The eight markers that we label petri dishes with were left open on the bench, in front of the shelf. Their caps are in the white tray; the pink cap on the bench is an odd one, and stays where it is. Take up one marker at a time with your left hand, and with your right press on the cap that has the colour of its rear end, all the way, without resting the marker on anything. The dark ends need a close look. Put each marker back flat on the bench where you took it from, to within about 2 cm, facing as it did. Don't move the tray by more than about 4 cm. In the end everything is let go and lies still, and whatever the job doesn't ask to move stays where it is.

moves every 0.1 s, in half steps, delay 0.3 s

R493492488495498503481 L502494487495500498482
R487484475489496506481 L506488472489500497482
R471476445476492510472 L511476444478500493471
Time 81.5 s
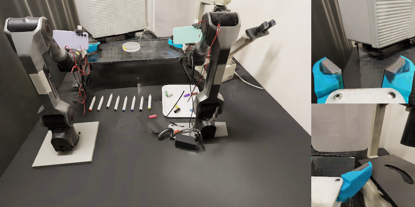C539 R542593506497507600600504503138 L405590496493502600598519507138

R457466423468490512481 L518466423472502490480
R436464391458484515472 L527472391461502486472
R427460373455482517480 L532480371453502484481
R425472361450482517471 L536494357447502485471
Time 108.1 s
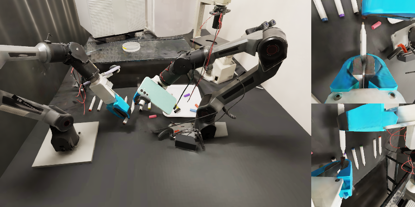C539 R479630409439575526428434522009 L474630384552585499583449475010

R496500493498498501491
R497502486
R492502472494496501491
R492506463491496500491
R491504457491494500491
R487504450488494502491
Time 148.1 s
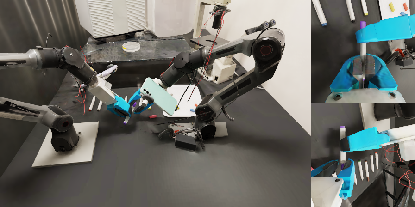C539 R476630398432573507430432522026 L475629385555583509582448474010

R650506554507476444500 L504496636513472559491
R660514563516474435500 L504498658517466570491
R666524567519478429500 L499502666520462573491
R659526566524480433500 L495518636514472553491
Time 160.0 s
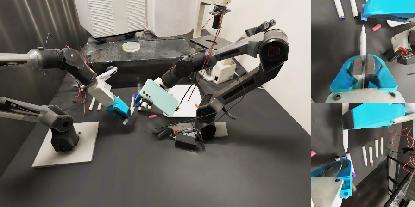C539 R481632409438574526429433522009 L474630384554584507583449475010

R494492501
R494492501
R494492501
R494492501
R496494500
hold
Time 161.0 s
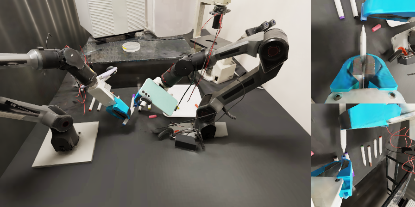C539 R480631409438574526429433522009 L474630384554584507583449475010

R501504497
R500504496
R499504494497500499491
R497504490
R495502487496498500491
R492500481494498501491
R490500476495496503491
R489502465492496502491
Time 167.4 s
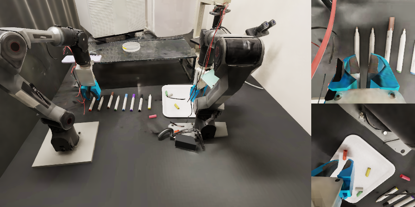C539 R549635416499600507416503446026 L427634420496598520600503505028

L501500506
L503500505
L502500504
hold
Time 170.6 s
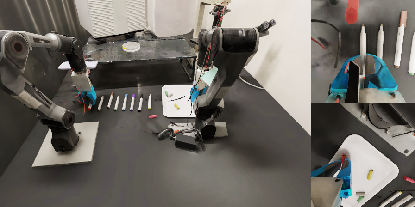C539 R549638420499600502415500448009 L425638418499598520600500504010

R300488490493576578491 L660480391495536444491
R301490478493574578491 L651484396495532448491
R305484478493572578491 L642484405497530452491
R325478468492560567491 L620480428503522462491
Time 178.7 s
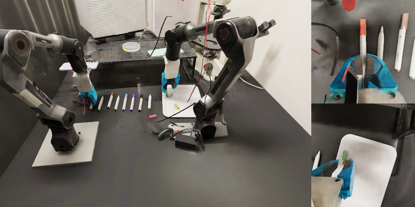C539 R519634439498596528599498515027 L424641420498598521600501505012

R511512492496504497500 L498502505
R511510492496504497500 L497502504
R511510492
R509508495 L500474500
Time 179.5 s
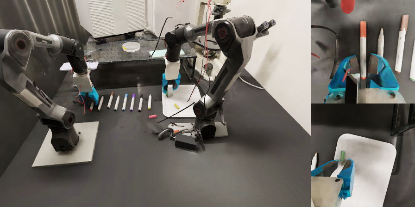C539 R520635439499596527599498511027 L424641421498597522600501505027

L631482497
L623516494499500498500
L606526496
L574524504
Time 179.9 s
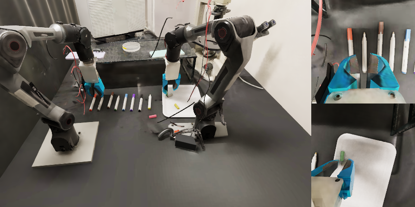C539 R520635439499596527599498511027 L435630422498597522600502501027

L554520508
L531508507
L517500507
L509496504
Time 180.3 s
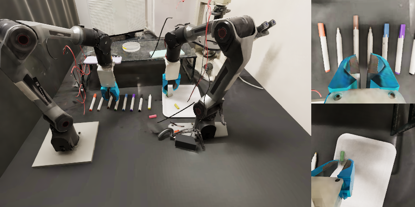C539 R520635439499596527599498511027 L450635420497598521600503501027

L506496503
L505496502
L505496502
L505496502
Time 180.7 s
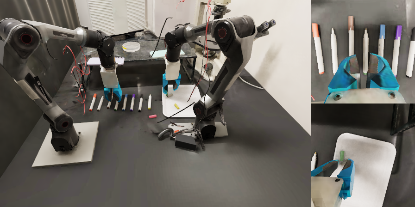C539 R520636439500596527599498511027 L452637421497598521600503501027

L505496502
L504496503
L504496503
L502496504
hold
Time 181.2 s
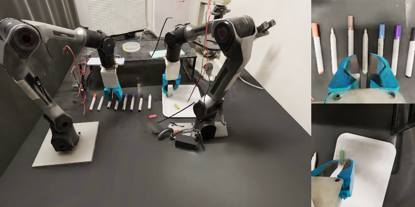C539 R520636439500596527599498511027 L453636421497598522600503501027

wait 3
R478504514 L499512498
R456506528500502500500 L500522500
R461510520 L499532498
R474510507 L497542495
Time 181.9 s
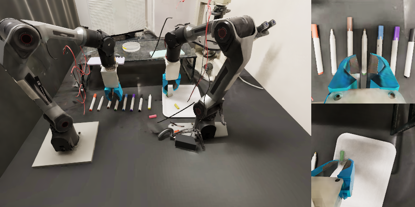C539 R520636439500596526599497510027 L453636422498597522600502501027

R488512502 L493540490
R491514505 L491536487
R497520504 L492524489
R505522504 L494518489
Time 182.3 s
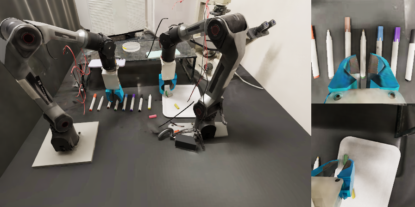C539 R516637441501597526600497509027 L454640422498597523600501501027

R513526502 L495512491
R519528501 L495512491
R513526500 L493512490
R510530493 L493512490
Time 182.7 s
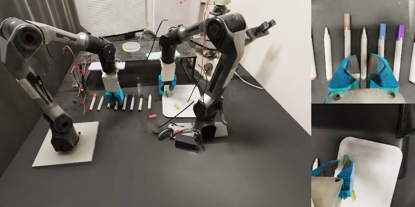C539 R516639442501597526600497509027 L453642422498597523600501502027

R508528489 L494510492
R504524487 L494508492
R502522486497498499473 L494508492497500504473
R499522485496498500473 L495508494497502504473
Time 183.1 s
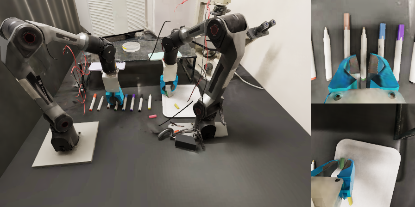C539 R518640444500596529600498508027 L454642422498597523600501501027

R498516488498500501487 L492506493497500504486
R497514490498500501492 L493504495496500502491
R497514490498500501492 L493504495498500501491
R498512492498500501492 L493504495498500501491
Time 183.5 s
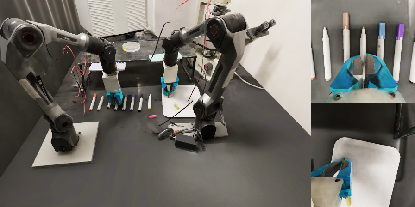C539 R519642443501596528600497509009 L454643422498597523600501501010

R498490492 L495490496
R498466492 L495474494
R488446481497462499492 L500446491498504496491
R474424475497426499492 L504420491497506490491
R456436467503392501492 L536418465499512471491
R446454461506382503492 L561432436498518458491
R445472456512378505492 L574454409495524448491
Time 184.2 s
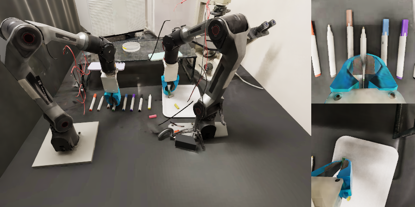C539 R519638441499597526598496518009 L451641419496598521600504499010

R447482455514378506492 L578470398494526445491
R450490452520378508492 L576474408498524445491
R450492452526378511492 L578474421502522447491
R451492454532380515492 L570474436505516454491
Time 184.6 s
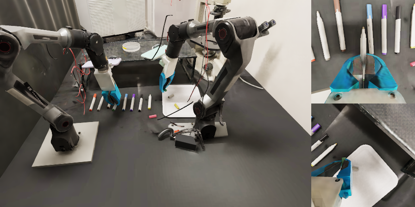C539 R510631436481596522569497573009 L457633407516598515598485490010

R449490454536382517492 L564474446506512461491
R447490455542384521492 L555472462506508468491
R447490455548386522492 L548472470507506474491
R446488454553390524492 L541474483508504480491
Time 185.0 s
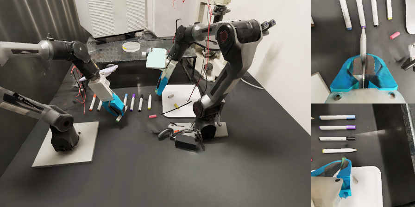C539 R503631430462592514509489599009 L466633391541591507590461480010

R444488450557392527492 L536474490508502485491
R440488446562396528492 L528474501507498487491
R435488441568398530492 L523474509505496488491
R434492440556422525492 L518474513506496490491
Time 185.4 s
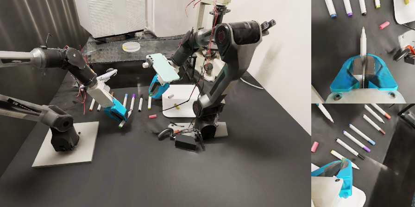C539 R495631423445583506454464581009 L470633383549587505585453476010

R438494442544444520492 L519474515506496490491
R450496456525472514492 L519474515504496491491
R464496469515488508492 L517476516504496491491
R479494486507498505492 L516478514505496493491
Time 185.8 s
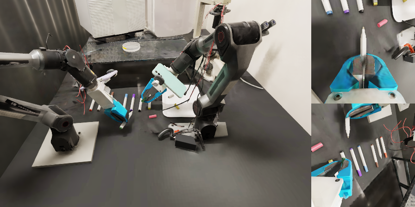C539 R486631413432574497430437534009 L471633382550586505584452475010

R487492498506500503492 L514480513505498493491
R493492504 L508486511
R496492505 L505492504
R495492503
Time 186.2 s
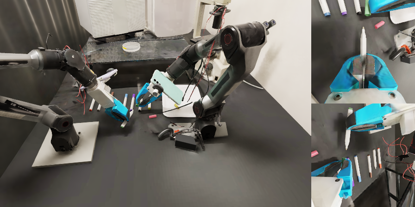C539 R481631407430572496429433522009 L473632383552585506583450476010

R495492503
R496494502
hold
hold
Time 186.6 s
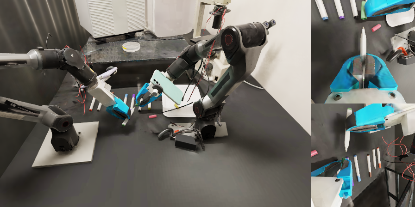C539 R480631407430571497430432522009 L474630384554584507583449476010

hold
hold
R498502492497500499492
R497502486497498499492
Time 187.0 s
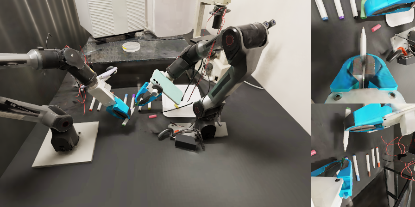C539 R480630408429571498431431522009 L474630384554584507583449475010

R490502469492496497492
R483502455487494498492
R482500448486492498492
R484500452487492498492
R487500457490494498492
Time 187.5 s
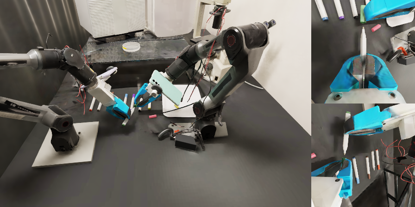C539 R479630404430571495430432522009 L474630384554584507582449475010

R487498455488492499492 L501500506
R491498462488494499492 L504498512
R493494465489494501492 L505496513
R494494467489492501492 L506494515
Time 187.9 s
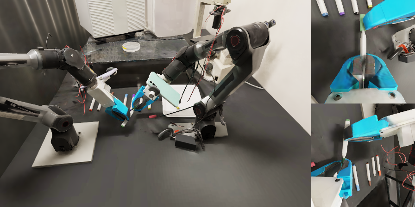C539 R477631399431572491428434523009 L473631382553585505583450475010

R494494467492492502492 L505494513
R494492467492492502492 L505496513
R494492467492492502492 L505496513
R495494469492492502492 L507494512
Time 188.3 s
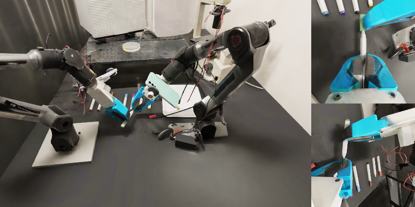C539 R477631399431572491428435524009 L473631382553585505583450475010

R495494469492492502492 L506494511
R494494471492492502492 L506494511
R494492471492492502492 L506494511
R494492471492492502492 L506494511
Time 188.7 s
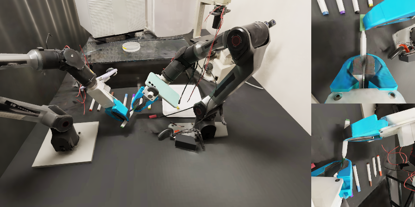C539 R477631399432572491428435524009 L473631382553585505583450475010

R495492478495494503492 L506494511
R498498492 L502498504
R499498494 L502498504
R499498494 L502498504
R499498494 L500498504
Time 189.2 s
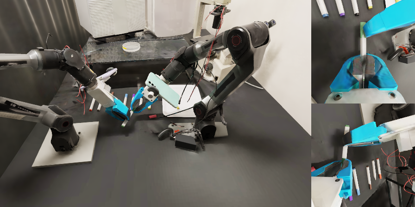C539 R476631396432572487428435524009 L473631383553584506583449476010

R499498494 L500498504
R499498494 L500498504
R500498496 L500498504
R500498496 L501498506
R500498496 L501498506
R500498496 L501498506
R500498496 L501498506
R498498496 L501498506
R498498496 L501498506
R498498496 L501498506
R502498508503500501492 L501498506
R506498520505502502492 L501498506
R505498518504502503514 L501498506
R504498516503502501512 L500498504
R502500512502504499508
R508510541510510497500 L488512477492504506491
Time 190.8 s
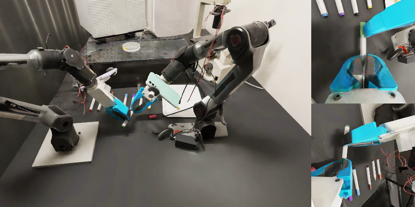C539 R476631396431571487428435523010 L474631383554584506583449476010

R509516552513512495500 L485516467489504508491
R509516552513512495500 L487516471490504507491
R512516561515514494500 L489512474492502506491
R516516569518516495500 L492510481493502504491
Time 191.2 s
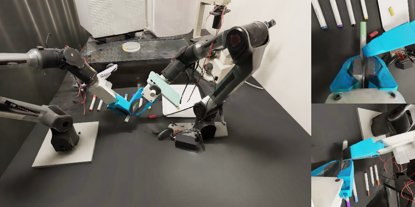C539 R475628391430568480429434523020 L475629387556582512582448474010

R515514562516514496500 L495508487
R511510551514510497500 L496504493
R509508538512508496500
R507508535510508497500
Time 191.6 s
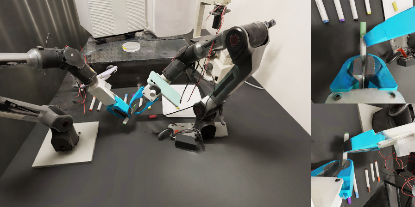C539 R476629395430569484429434524020 L474630385554584509583449476010

R506508533510508497500
R506508533510508497500
R506506533510508497480
R505506531508506498480
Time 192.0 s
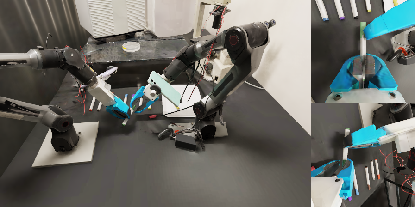C539 R477629396430570485429434523020 L474630384553584508583450475010

R507506526508506498492
R506506524506506499492
R506506520504506498492
R500506504501502497492 L500502496
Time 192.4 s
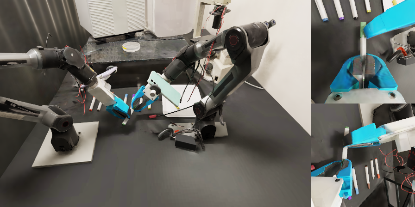C539 R477629397430570486429433523009 L474630384554584508583449475010

R495506487496500497492 L499502494
R493504483 L498502496
R494504480495498498492
R497502481
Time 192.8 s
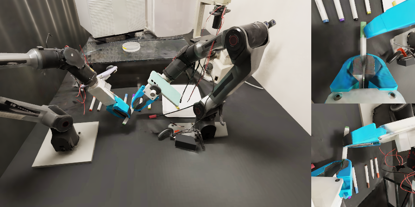C539 R477629398430570487429433522009 L474630385554584508583449475010

R499500485
R497500486
R497500486
R497500486
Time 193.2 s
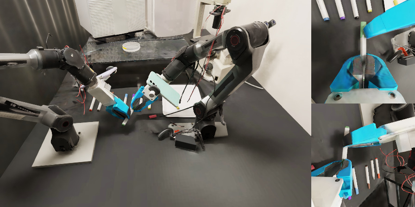C539 R476630397430571487429434523009 L474630384554584508583449476010

R499500485
R498500488
R499500489
R498502492
R499500494
R499500494
R500500496 L504498503
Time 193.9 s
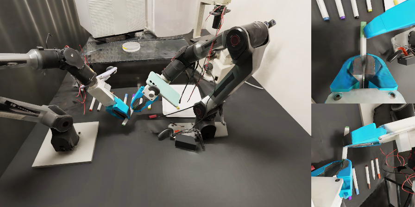C539 R476630397431571487428434523009 L473630384553584507583449476010

R500500496
R500500496 L502498504
R500500496 L502498504
R500500496
R500500496
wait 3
R500500500
R501500502
R501500502500500500519
R500500500500500500519
R500500500502500499514
hold
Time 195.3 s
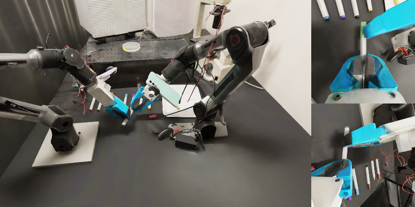C539 R476630397431571487428434523011 L473630384553584507583449476010

R500496504 L497504495
R500498504 L497504495
R517482507 L497502495
R532464510 L497502495
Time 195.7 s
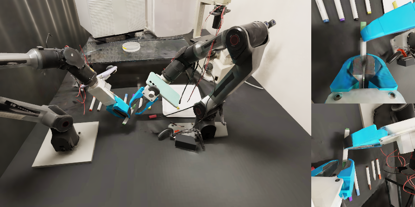C539 R476631396431571486428435524027 L474630385554584509583449476010

R565458534496508488500 L487504514499498507491
R589460557490514476500 L479504533499496512491
R607478588489534454500 L458502571502486530491
R617498606490548438500 L440506601504478547491
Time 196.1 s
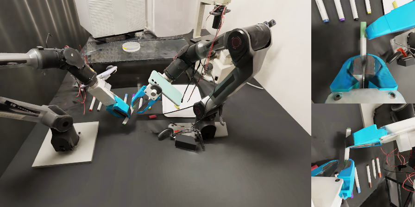C539 R479628398431571487428435525027 L474630385554584509583449476010

R618514614492562429500 L425510625507468562491
R616520618497568429500 L418512631509462570491
R607526609501564436500 L417514627509464565491
R600528601503558444500 L416514621510466558491
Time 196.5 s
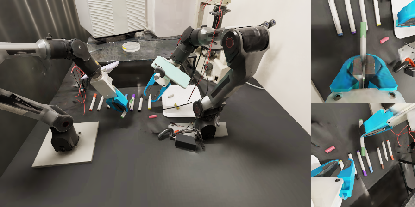C539 R495625412449586495421455541027 L469629396539591513591463481010

R582534583499542455500 L432526594508480537491
R568536568497532463500 L449538567504488520491
R544534545492518472500 L466544538503494510491
R527530526491512478500 L481546524
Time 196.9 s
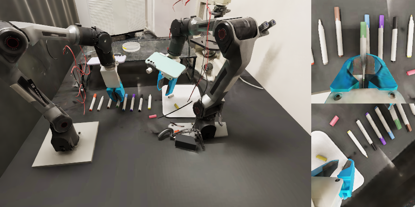C539 R512630429482598506429483568027 L458632416504598521600496497010

R514518513493506488500 L484540513
R508506507496504493500 L486532507
R505498506 L485522506
R505494506 L485516506
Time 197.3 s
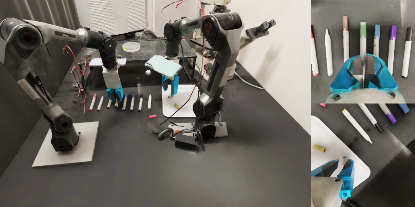C539 R518636435497600502435496576027 L455638421499598522600501500010

R505494504 L484512504500500504519
R505496504 L484508504500500504519
R505498504 L484508504500500504515
L484508504
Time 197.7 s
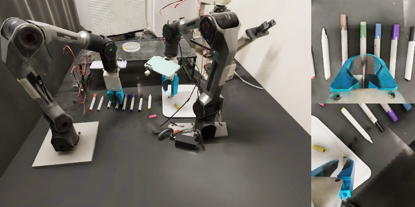C539 R519636436498600501436498577027 L455641422499597522600501500011

L484508504
L488506502
L492504502
L496480502
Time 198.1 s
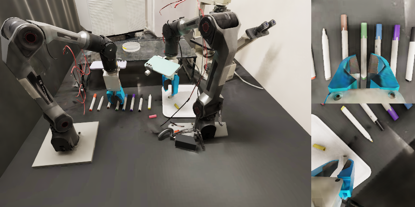C539 R519636436499600501436498577027 L455641422499597522600501500028

L498456501
L483426498500498500500
L466404495
L434438487
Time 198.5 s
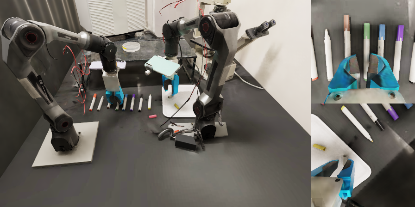C539 R519636436499600501436498577027 L453641422497597522600503500028

L411478481499498498500
L413514480
L427530482
L459528490500500496500
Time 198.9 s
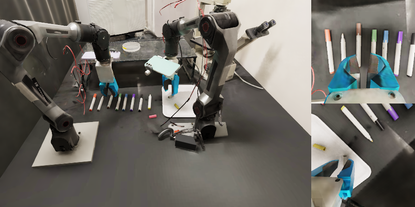C539 R519636436499600501436498577027 L446630423497597523600503502028

L481524499
L498512501
L505502502
L510496502
